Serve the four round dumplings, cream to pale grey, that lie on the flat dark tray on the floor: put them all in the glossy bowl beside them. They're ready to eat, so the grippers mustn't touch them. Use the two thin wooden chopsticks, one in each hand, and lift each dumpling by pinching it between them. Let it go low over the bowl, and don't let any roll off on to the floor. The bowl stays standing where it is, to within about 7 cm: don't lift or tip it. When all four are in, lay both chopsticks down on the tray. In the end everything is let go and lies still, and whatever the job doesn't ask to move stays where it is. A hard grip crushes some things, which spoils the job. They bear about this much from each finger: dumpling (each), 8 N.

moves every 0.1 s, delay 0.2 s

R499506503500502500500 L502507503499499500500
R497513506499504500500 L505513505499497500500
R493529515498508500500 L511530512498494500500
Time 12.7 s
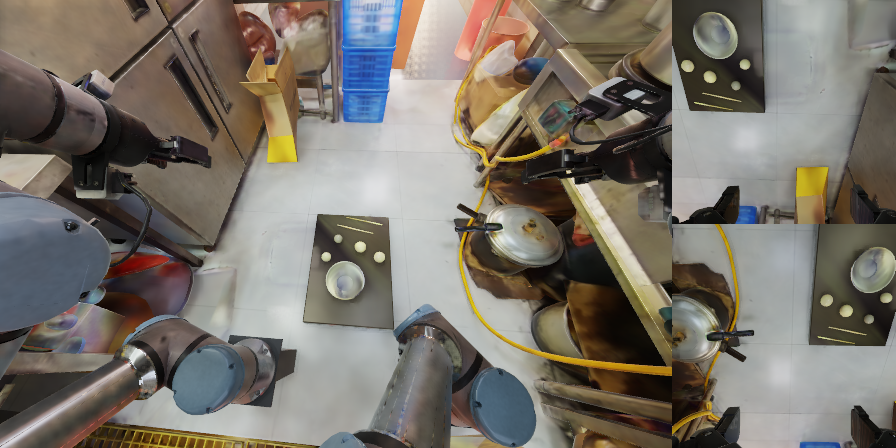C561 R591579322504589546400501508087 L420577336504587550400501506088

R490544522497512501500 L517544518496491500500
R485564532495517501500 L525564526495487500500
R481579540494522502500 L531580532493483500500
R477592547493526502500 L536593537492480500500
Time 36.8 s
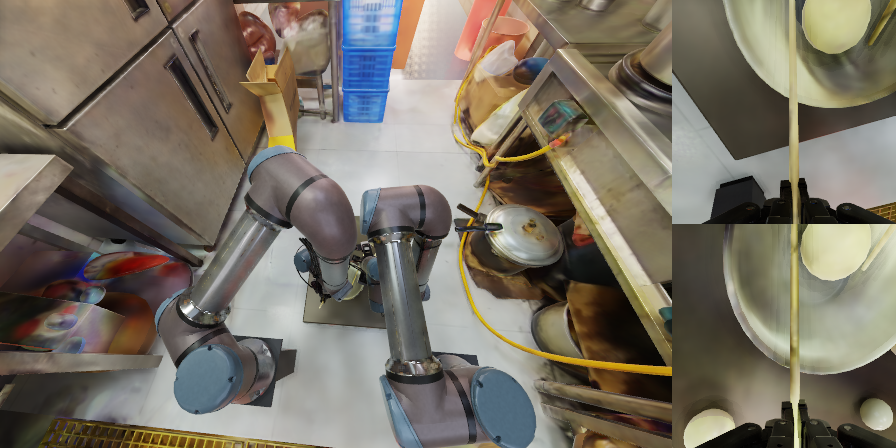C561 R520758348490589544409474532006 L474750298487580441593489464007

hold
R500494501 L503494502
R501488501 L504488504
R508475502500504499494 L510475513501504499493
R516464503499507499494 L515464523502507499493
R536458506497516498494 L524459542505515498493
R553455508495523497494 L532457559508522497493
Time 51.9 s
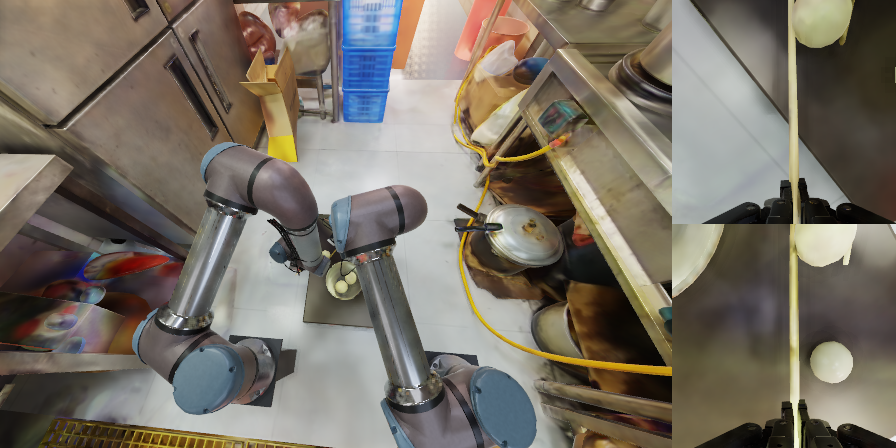C561 R503760383514596523427494568006 L446759337489595471574489434007

R500494500 L501494500
R500496501 L501496500
R500497501 L501498500
R500497501
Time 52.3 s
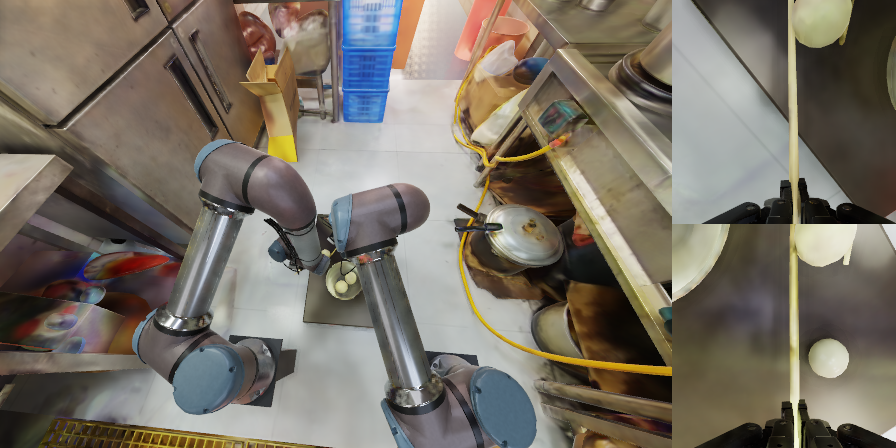C561 R503757383514596523427494568006 L446757337489595471574489434007

R500498501
hold
hold
hold
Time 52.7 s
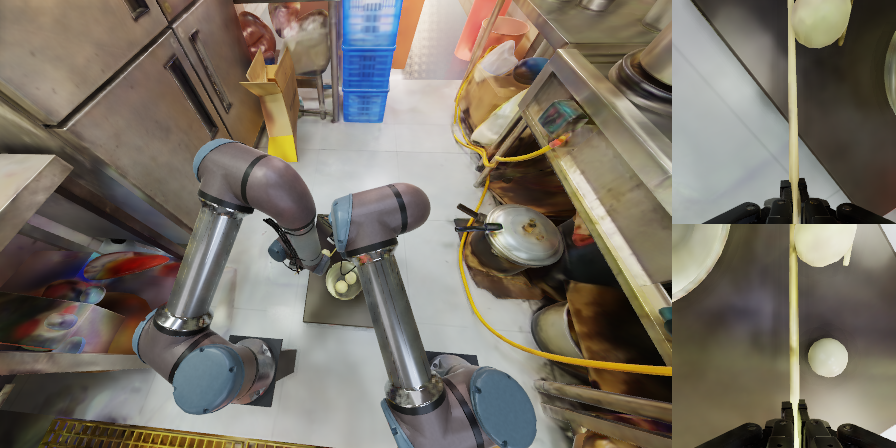C561 R503757383514596523427494568006 L446756337489595471574489434007

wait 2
R501495499 L501495498
R501489498 L502490497
R504477493501497501494 L508476489499498501493
R507468489501495502494 L514464483498496502493
R511461482503490505494 L525454469497492504493
R515458477504486507494 L535448458496489505493
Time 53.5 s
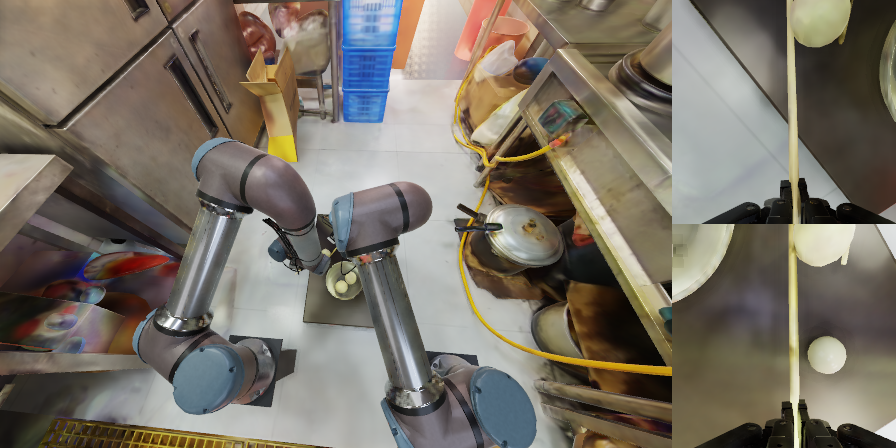C561 R503754382513596524426494567006 L447754336489595470575488435007

R517464471506482509494 L546450446495486507493
R519470467507479511494 L553454438494483508493
R519486464507477513494 L558469434493481509493
R518500463507475514494 L560483433492480509493
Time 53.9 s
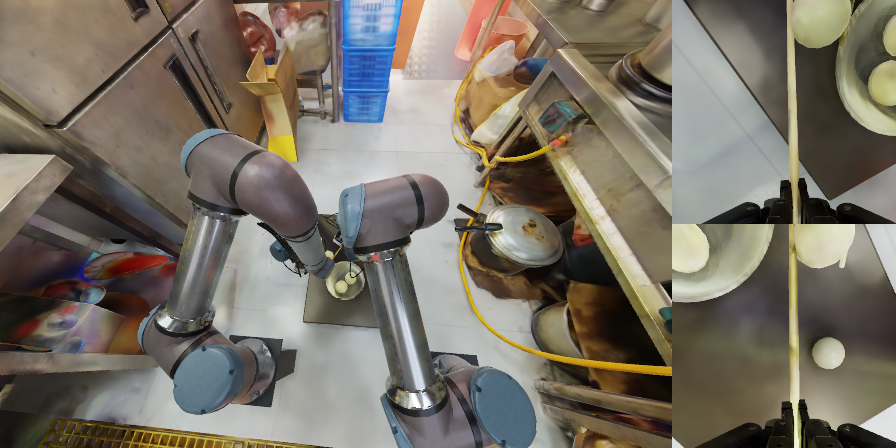C561 R506745377506596527420488559006 L455743327488593466580489441007

R515519467506478512494 L553504441492483508493
R512534471505481511494 L546521450493485506493
R509542477503486508494 L533532464495489505493
R506544484502490505494 L523538476497493503493
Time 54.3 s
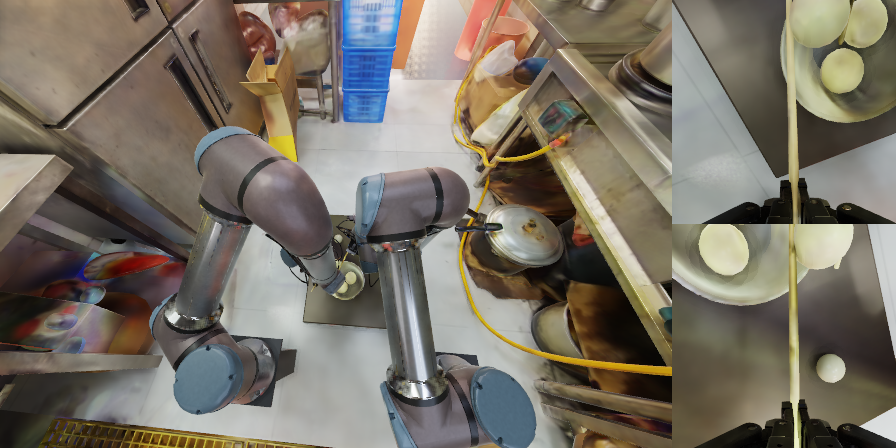C561 R511744369489594532412476542006 L468738312487590459589492455007

R504538489501494503494 L514533486498496502493
R502532493500497502494 L508528493
R503522495 L501519498
R505514495 L497512501
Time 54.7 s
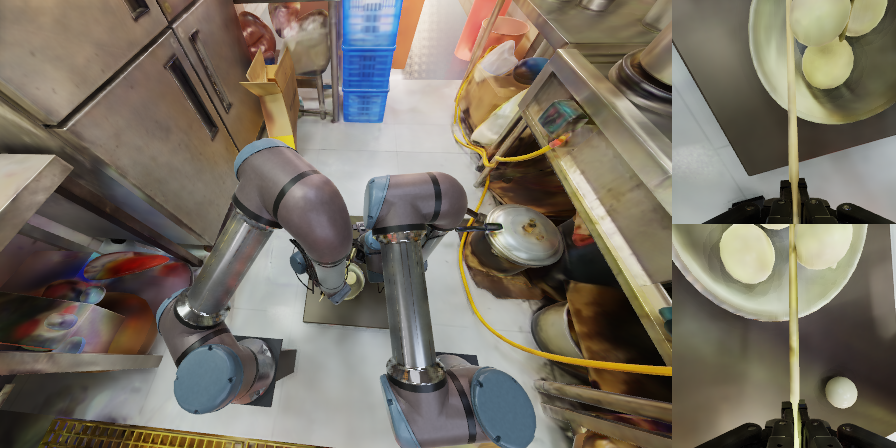C561 R513753365481592533410470533006 L475746304487588454592494462007

R508508495 L493506503
R510505494 L490503505
R509503494 L491501505
R507503495 L493501504
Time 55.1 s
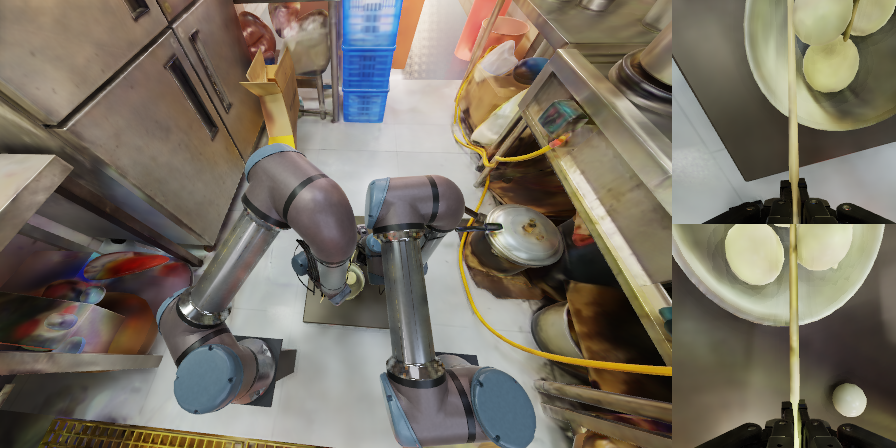C561 R514757364480592533410469532006 L475749304487588454592494462007

R504502496 L495500502
R502502497 L497500501
R501502497 L498500501
R501502498
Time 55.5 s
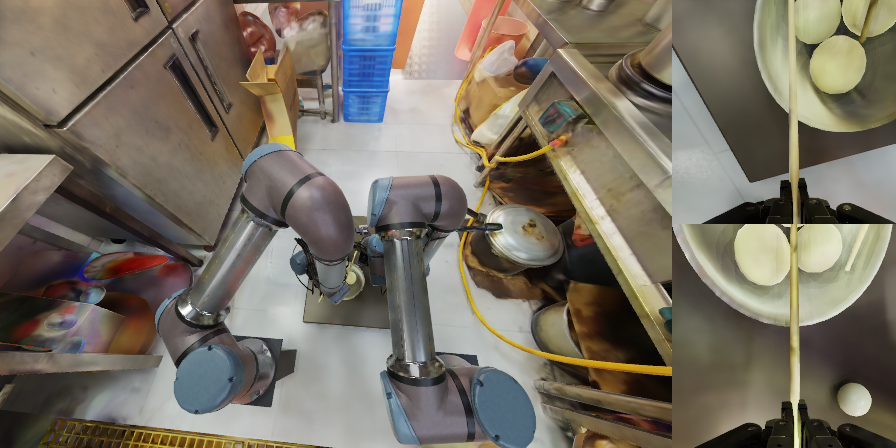C561 R515757364480592533410469532006 L473750305488588454592493462007

R500502498
R500502498
hold
hold
hold
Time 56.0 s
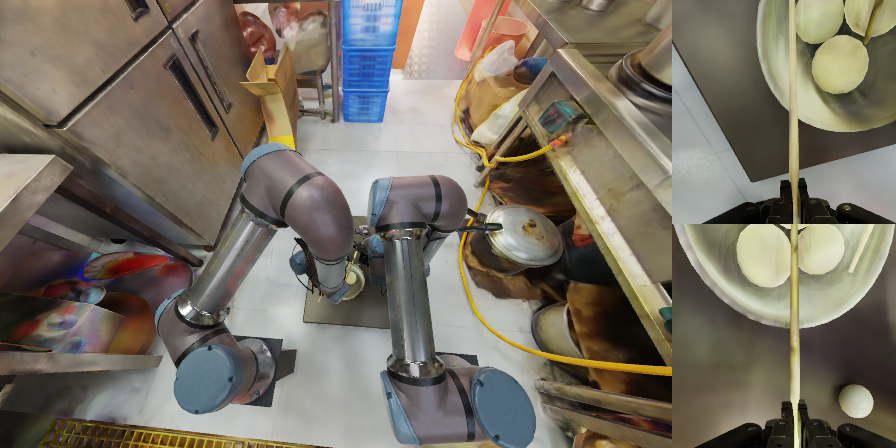C561 R516757363480592533410469532006 L473750305487588454592494462007

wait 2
R500493501 L501493501
R500486502 L501487502
R501471510500501498494 L499472512501501499494
R502458518500503497494 L497460522502502499494
R503453536500506494494 L491456546504505499494
R505452551499509492494 L486457566506507498494
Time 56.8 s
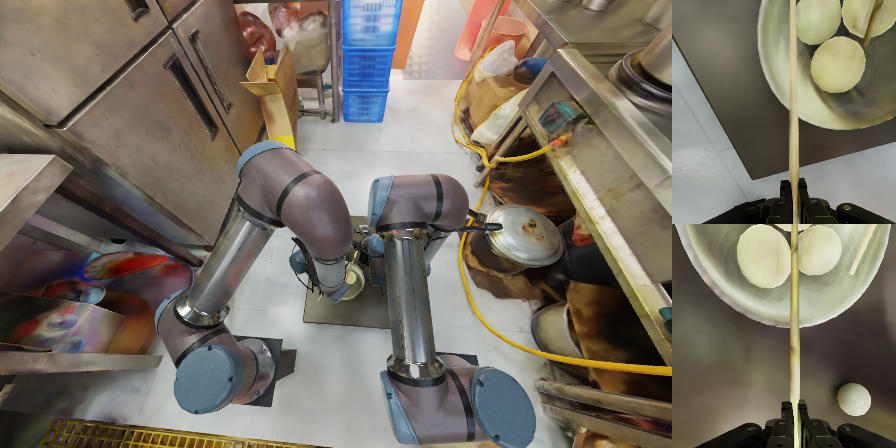C561 R516755363481593532410470532006 L473747306487588454592494462007

R506460566498512490494 L482469585508510498494
R508468577498514488494 L479481597509511497494
R508479582497515487494 L477495603509512497494
R508488584497515487494 L476506606509512496494
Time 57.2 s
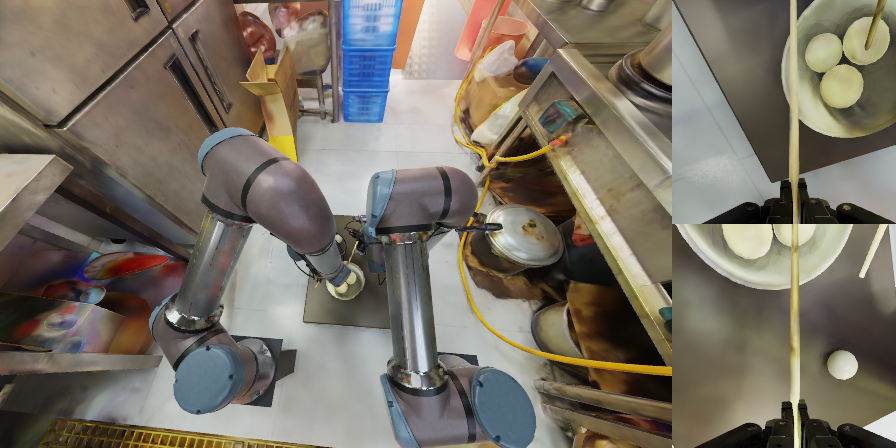C561 R517745374489594532411476539006 L470737320486590459590494457007

R508496579497515488494 L477516599509512496494
R507502573497514489494 L477523591508511497494
R506509560497512491494 L481527576506509497494
R505511551498510492494 L484528564505508498493
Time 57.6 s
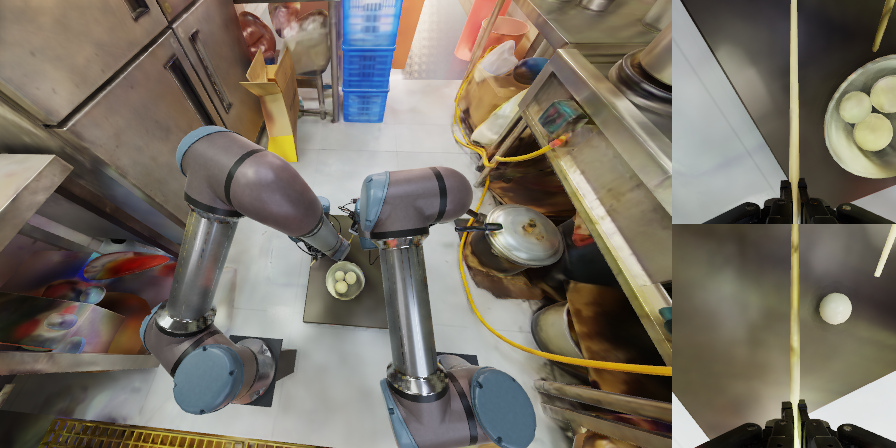C561 R519741394503595531414486550006 L465738345485593467585495448007

R503513537498507494494 L488526546504506499493
R502513526499505496494 L492523532503504499493
R501510516499503498494 L495516520
R501507509 L497511511
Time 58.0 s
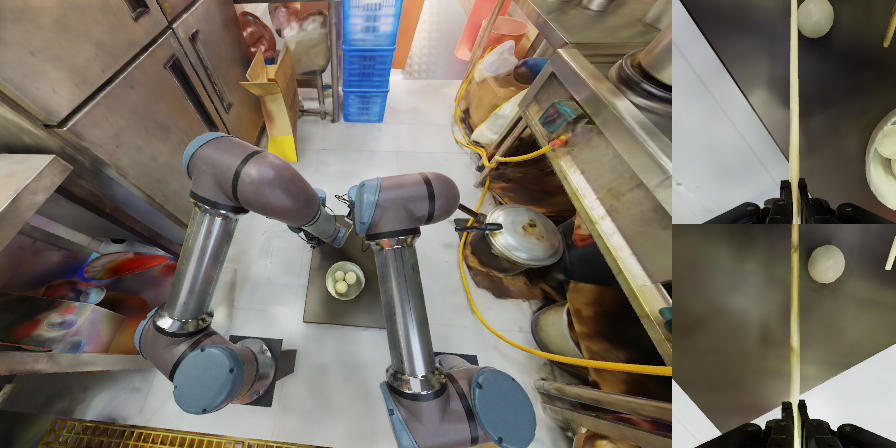C561 R520744406512595528419493558006 L461744361485595473581496442007

R501504505 L498506506
R500502502 L499503503
R500500501 L500502501
R500500501
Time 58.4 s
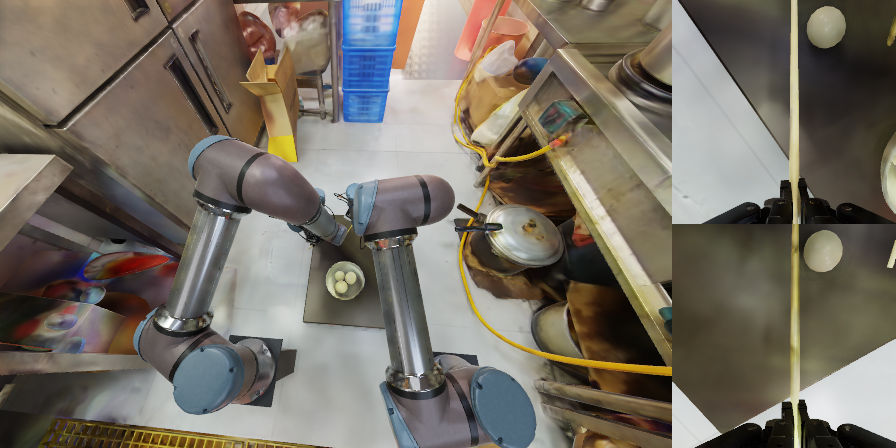C561 R520746409514595527420495559006 L460747365485595474580496441007

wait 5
R500508500 L501508499
R500516500 L502515498
R500529500 L502528498
R500539501 L503539498
R499544502 L503544497
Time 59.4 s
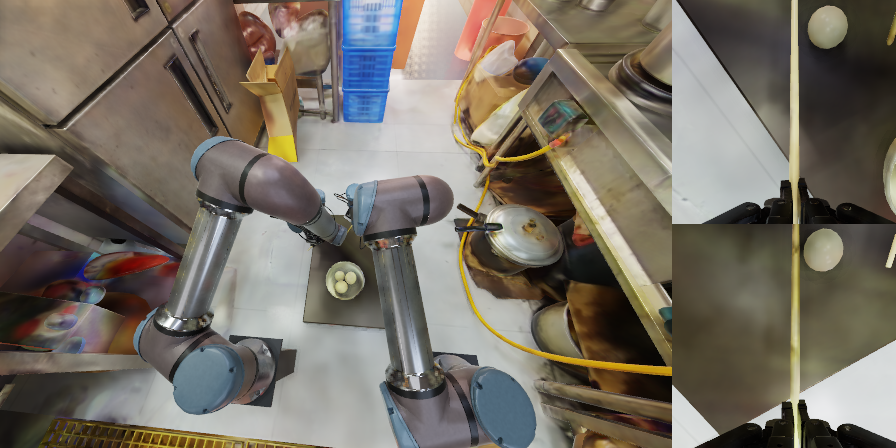C561 R520748409514595527420495559006 L460749365485596474580497440007

R498547502 L504547497
R497541503 L504541497
R496535503 L504536496
R493526505 L507526495
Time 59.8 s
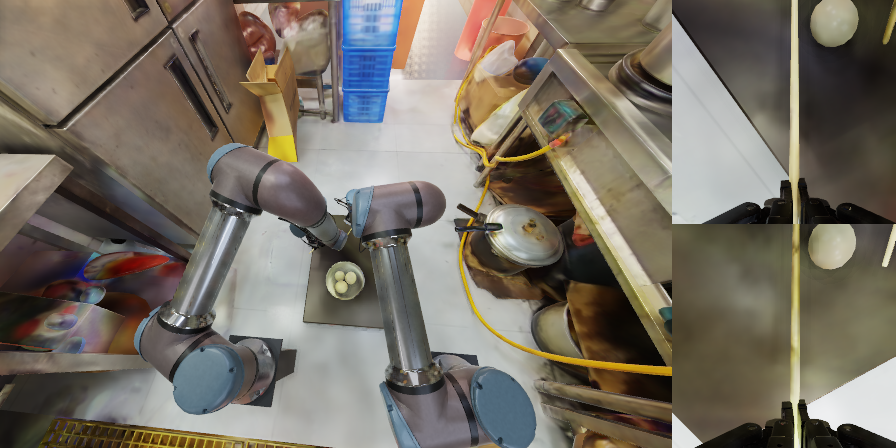C561 R520758410514595527420495559006 L461759364485596474580497440007

R491518506 L509518493
R490511507 L510511492
R490507507 L511506492
R491504506 L509503493
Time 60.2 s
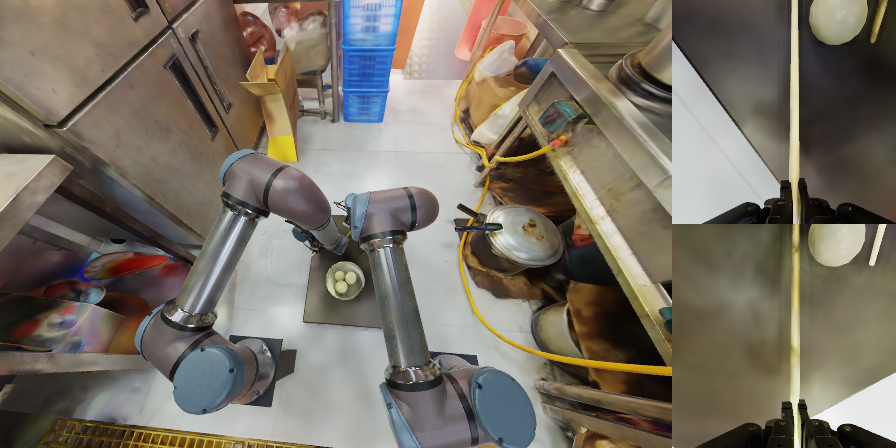C561 R519764411514595527420495559006 L462766363485596474580497440007

R492502505 L507502494
R495498504 L505499495
R496495502 L503496496
R498488501 L502488497
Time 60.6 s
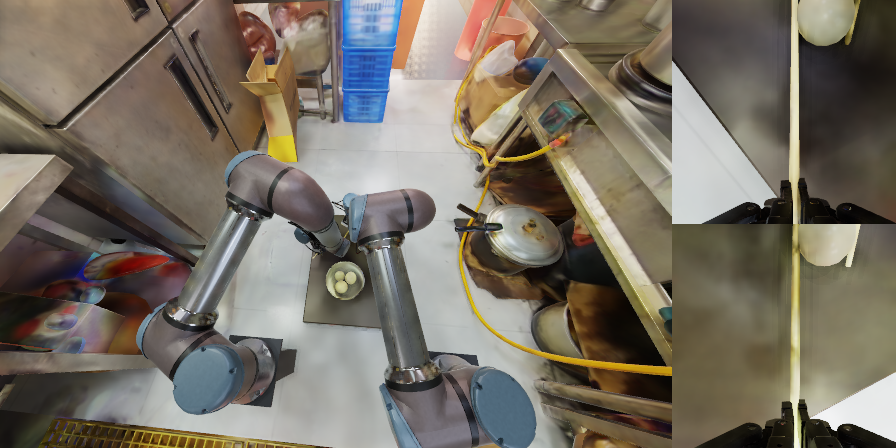C561 R517766412514595527420495559006 L464767362485596475580497440007

R498480501 L501480498
R499473502 L501473500
R499470501 L501470500
R499473501 L501473500
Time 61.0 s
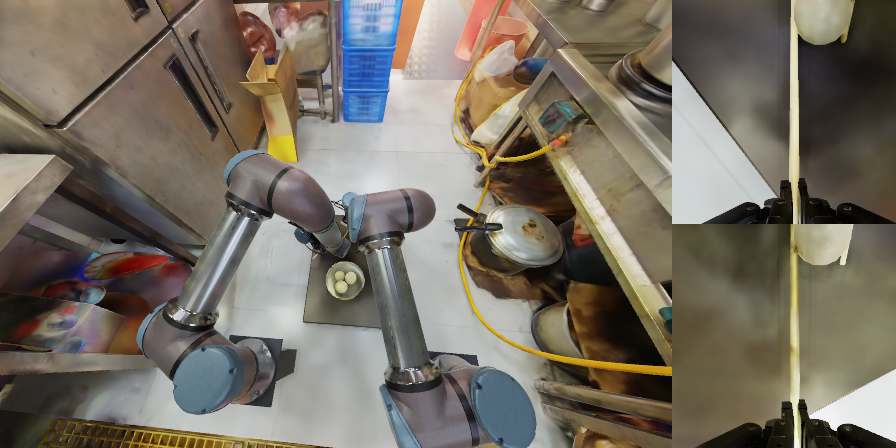C561 R516764412514595527420495559006 L465765361485595474580497441007

R499477501 L501478500
R499484501 L501485500
R499490500 L501490500
R499494500 L501494500
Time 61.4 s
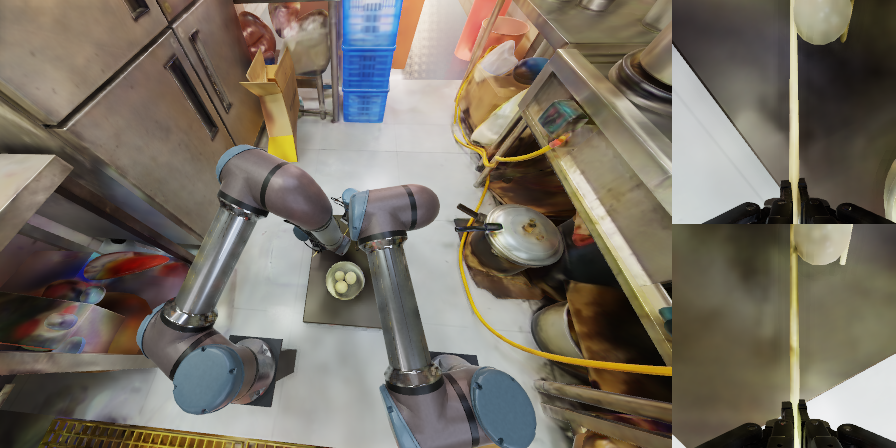C561 R516758413514595527420495559006 L465759361485596474580497441007

R499496500 L501496500
R499497500 L501497500
R499497501
R499498501
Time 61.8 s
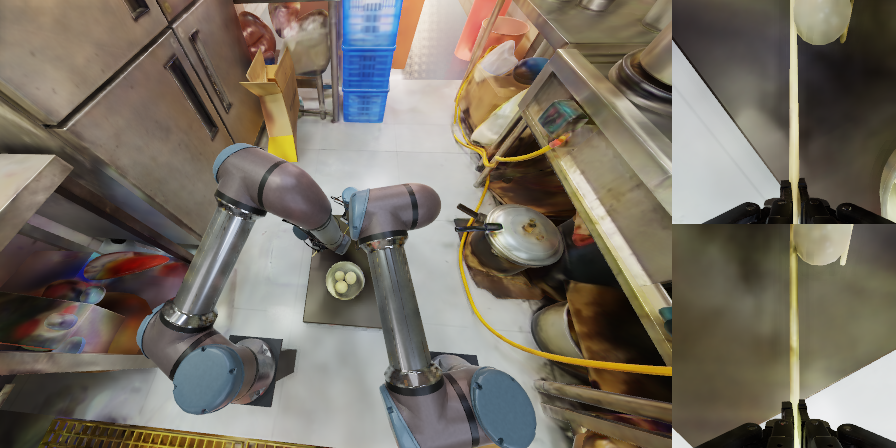C561 R516756413514595527420495559006 L465757361485596474580497441007

R499498501
hold
hold
hold
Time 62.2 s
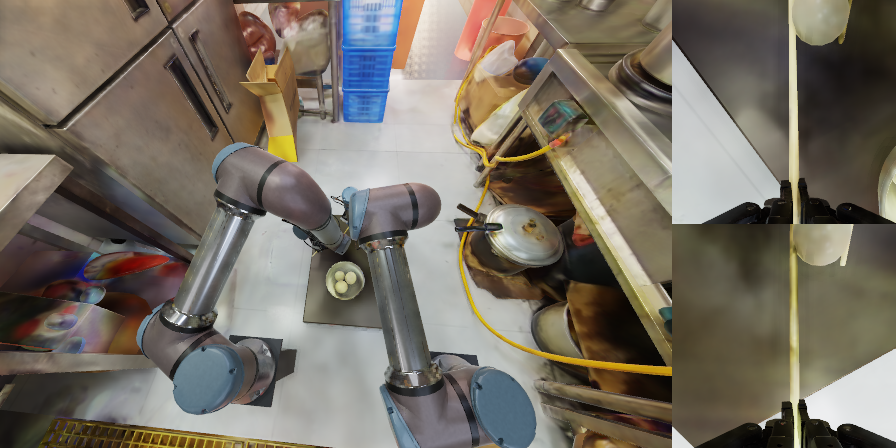C561 R516756413514595527420495559006 L465757361485596474580497441007

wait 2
R501496496 L500496496
R502491493 L501491492
R503484482500498501494 L505482479499498501493
R504477473501496502494 L510473468499497501493
R506474459501493503494 L516467450498495502493
R508472447501491505494 L521464436497493503493
R509474437501489506494 L525465424497491503493
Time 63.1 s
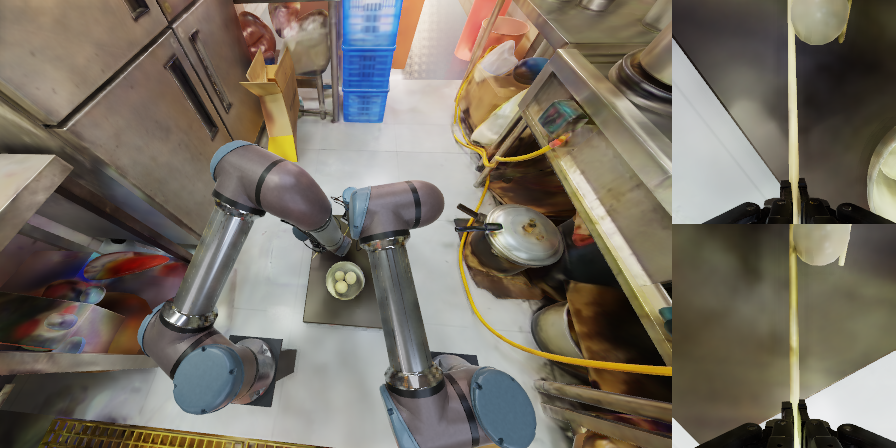C561 R516752409513595527419494558006 L466753356485595474581497442007

R509477431501488507494 L528466416496490504493
R509482427501487507494 L530470411496489504493
R508486425501486508494 L531474409496489504493
R508492423501486508494 L532479407495489504493
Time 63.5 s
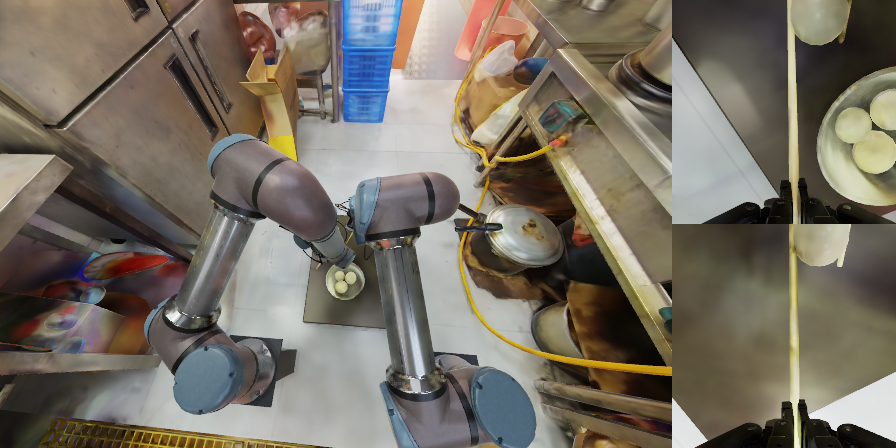C561 R518746395506596529415490551006 L472745339484594470585497447007

R507496422501486508494 L532484406495488504493
R506504422501486508494 L532491407495488504493
R506510423500486508494 L532498409495488504493
R505519431500487508494 L529507418495489503493
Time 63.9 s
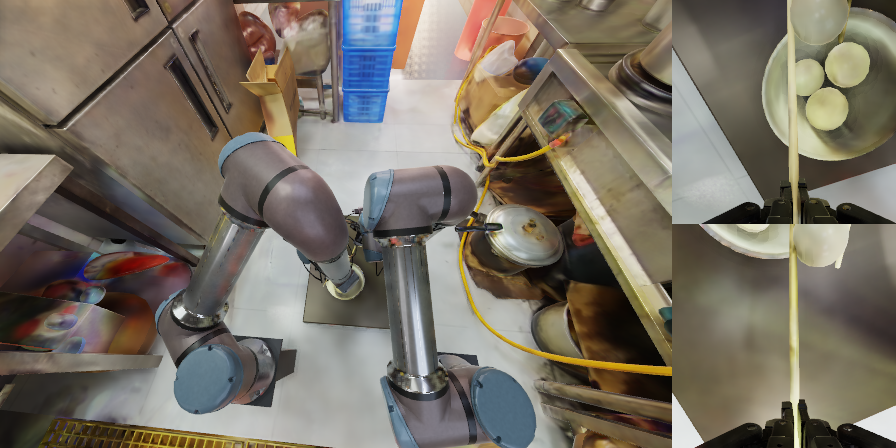C561 R520744377496595530410484541006 L480740317484592465590498456007

R504527437500488507494 L527516427496490503493
R503532450500491506494 L520524443496493502493
R502535462500493504494 L515529457497495502493
R502532475500496503494 L509527472498497501493
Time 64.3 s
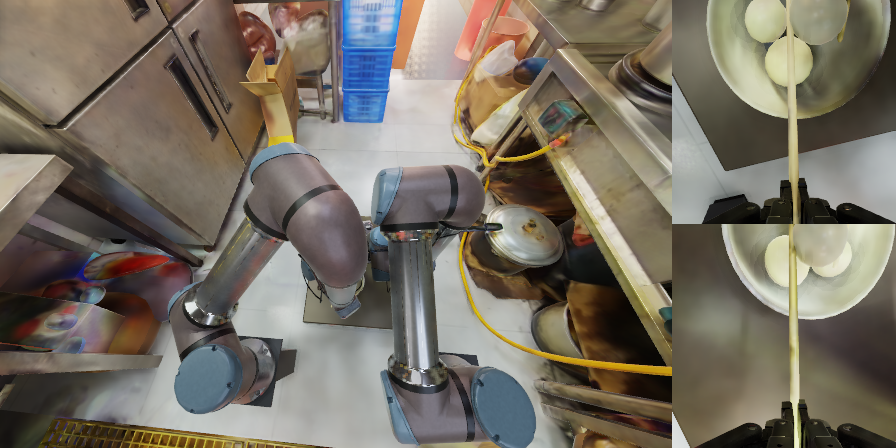C561 R521748360487595529407478530006 L488741297485590460593499464007

R501528484500497502494 L505524483
R503520490 L500517492
R506513493 L497511498
R509507495 L493506501
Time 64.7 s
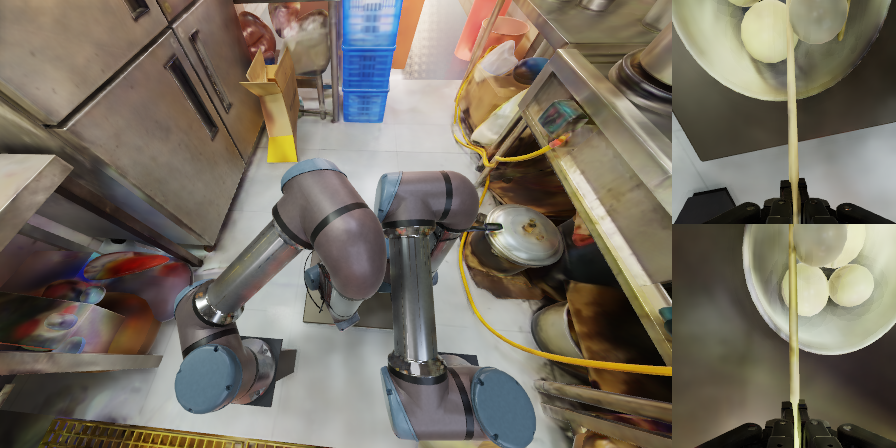C561 R522755353483594528407475526006 L490748288486589457595500467007

R511504495 L490503503
R510503495 L491502503
R507502496 L492501502
R505502497 L494501502
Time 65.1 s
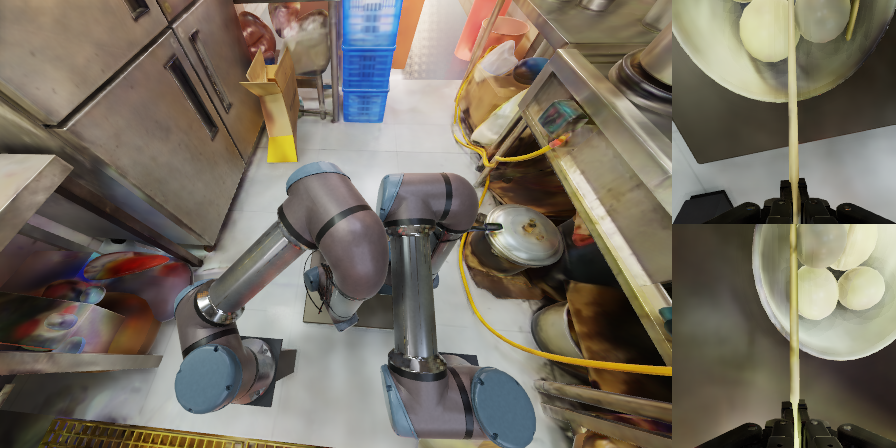C561 R523757352482594529407474525006 L490749288486589457595499468007

R503502497 L496501501
R502502498 L497501501
R501502498 L498501500
R501502498
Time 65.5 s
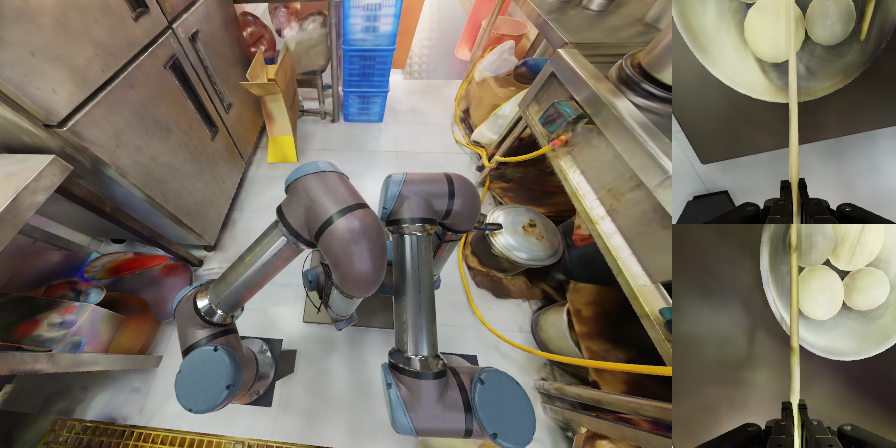C561 R525757352482594529407474525006 L488750289486589457595499468007

hold
hold
hold
hold
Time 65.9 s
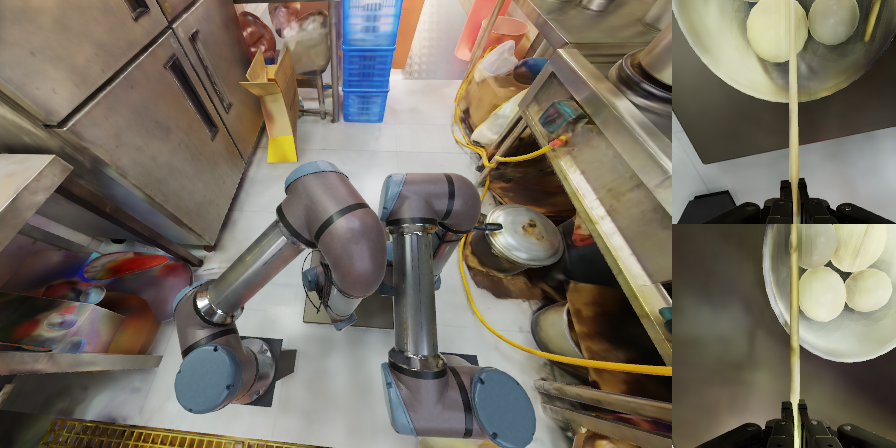C561 R525758351482594528407475526006 L488750289486589457595500468007

hold
R500493500 L501493502
R500486500 L501486503
R504472500498500499494 L498473513502499500494
R509460500497501498494 L495461523503498499494
R517458498495501497494 L485460545507497498494
R524459496493501495494 L476462564510495497494
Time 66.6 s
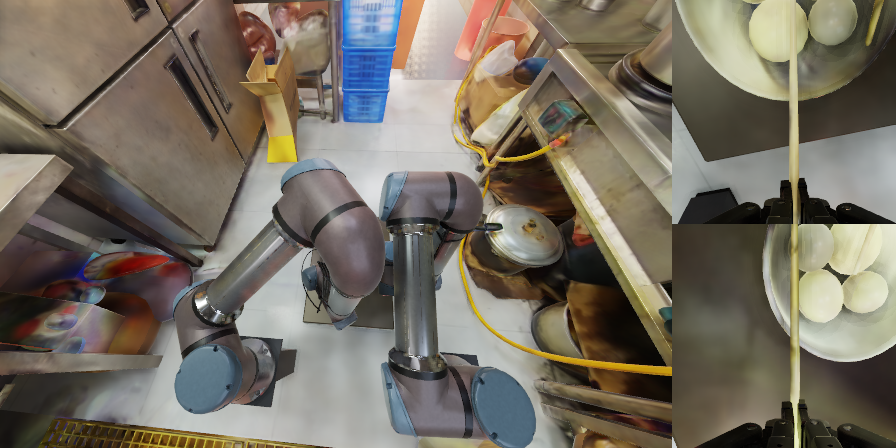C561 R525755351482594528407475526006 L488747290486589458595500468007

R527472495491501494494 L470476580513494496494
R529484494489501494494 L466490591515494495494
R526500494489501493494 L467508597517493495494
R523512494488500493494 L471522600518493495494
